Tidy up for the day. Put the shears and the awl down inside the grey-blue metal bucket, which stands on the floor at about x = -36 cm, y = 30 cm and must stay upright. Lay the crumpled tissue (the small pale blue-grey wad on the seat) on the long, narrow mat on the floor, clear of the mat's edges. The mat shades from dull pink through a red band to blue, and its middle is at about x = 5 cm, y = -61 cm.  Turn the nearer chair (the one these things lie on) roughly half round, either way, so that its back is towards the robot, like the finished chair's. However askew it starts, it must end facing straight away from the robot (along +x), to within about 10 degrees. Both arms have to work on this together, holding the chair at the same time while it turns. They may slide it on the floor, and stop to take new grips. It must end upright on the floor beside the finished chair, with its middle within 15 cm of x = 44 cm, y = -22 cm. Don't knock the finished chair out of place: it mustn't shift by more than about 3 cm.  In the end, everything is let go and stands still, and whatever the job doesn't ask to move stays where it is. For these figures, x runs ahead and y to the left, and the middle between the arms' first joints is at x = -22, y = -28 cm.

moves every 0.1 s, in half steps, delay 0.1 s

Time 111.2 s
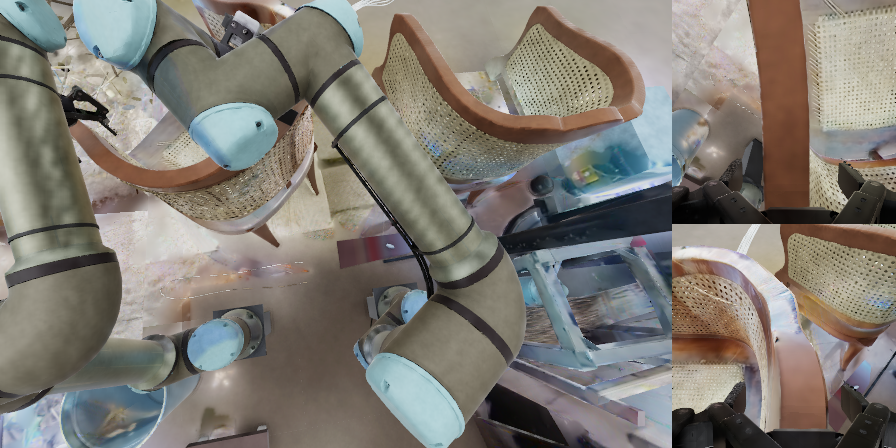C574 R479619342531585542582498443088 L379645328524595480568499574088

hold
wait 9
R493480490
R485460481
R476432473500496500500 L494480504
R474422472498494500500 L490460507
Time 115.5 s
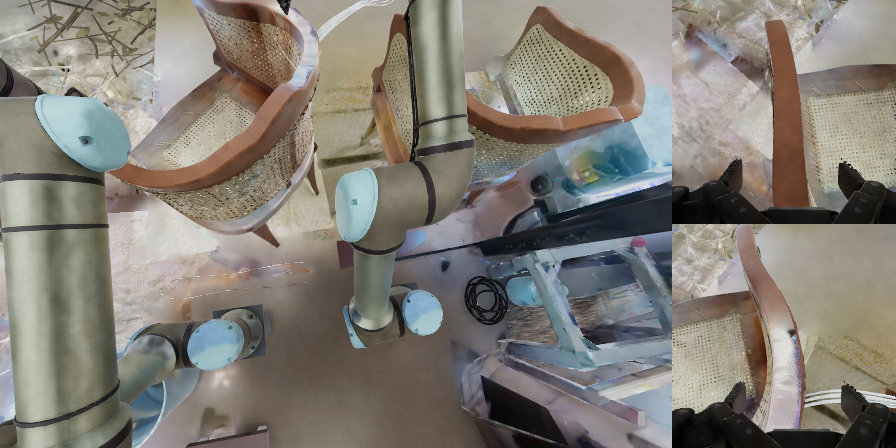C574 R487623416476593528576500565088 L383630323478596519566500575088

R487572513 L487580513
R485570515500500502486 L485574513500500500486
R487552513500500502486 L489556511500500500486
R492524508502500500474 L494530508500500500475
R496514504502500500487 L496518504500500500488
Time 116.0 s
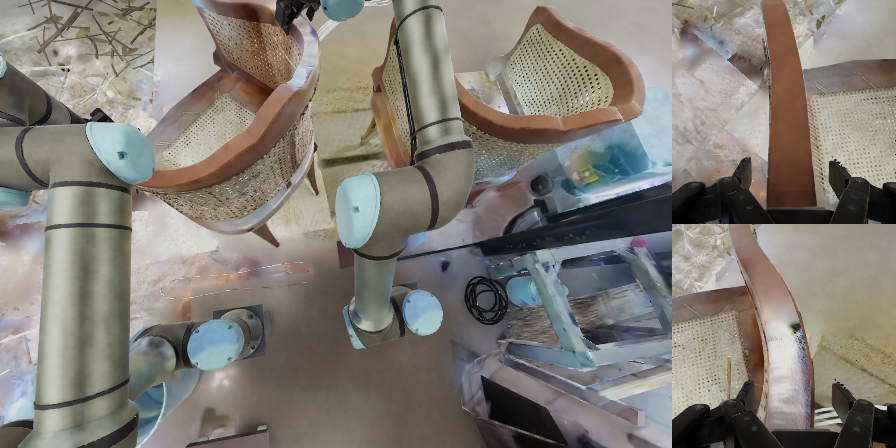C574 R485637419475593528576501565074 L381645325478596519566500575073

R500504502500500500480 L498506502500500500480
R500498500500500500492 L500504502500500500492
R500494500500500500488 L500502502500500500488
hold
R500500500500500500493 L500502502500500500492
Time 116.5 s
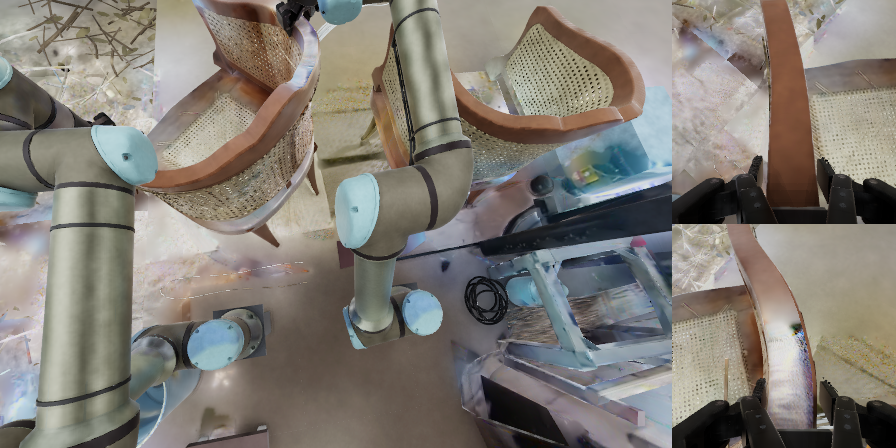C574 R484639420476593528576500565051 L380646325478596519566500575051

hold
R500500500500500500493 L500502502500500500494
hold
R502500502500502500492 L500500500500500500493
R502500502500502500493 L500500500500500500494
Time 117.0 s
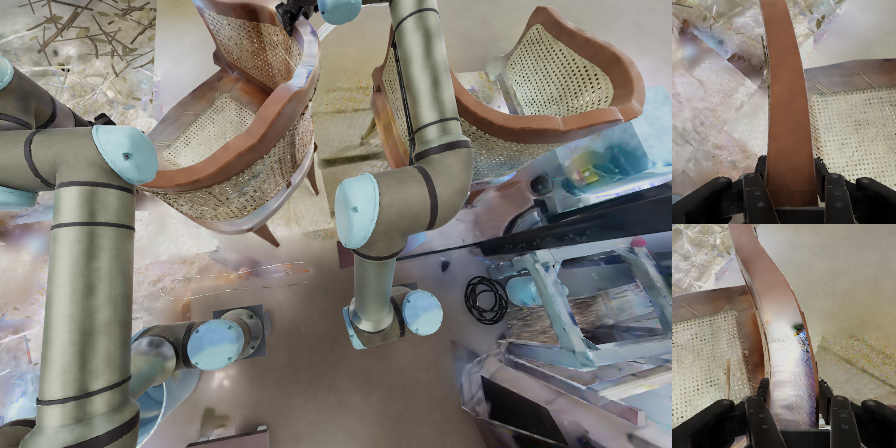C574 R484639419475593528576500565047 L380646326478596519566500575044

R502500502500502500460 L500500500500500500460
R502500502500500500460 L500500500500500500460
R502500502500500500460 L500500500500500500460
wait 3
R504500502 L502500500
R506500502 L504498500
R510500503 L508494502
R514500505 L512492503500500502490
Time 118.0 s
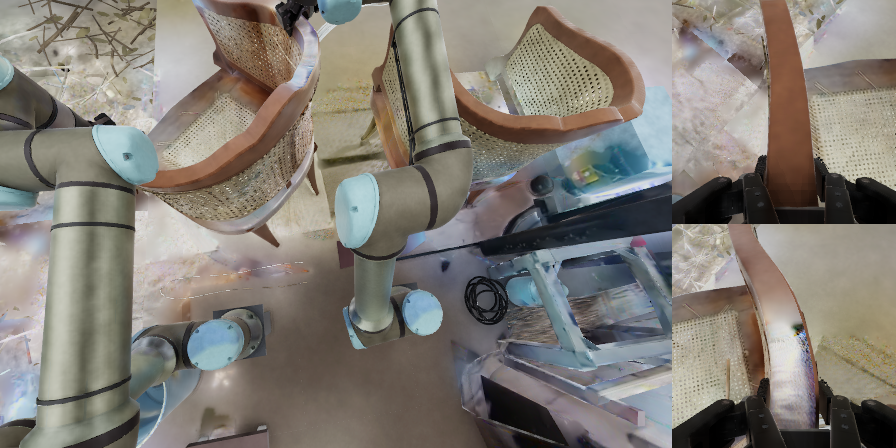C574 R484639420475593528576501565047 L380646326478596519566500575044

R520500505500500502490 L518488505
R524500505 L522486505500500502490
R530500508500502504490 L524484509498500502490
R532500508 L523482513498502504490
R534500508498506504490 L517484523500504504490
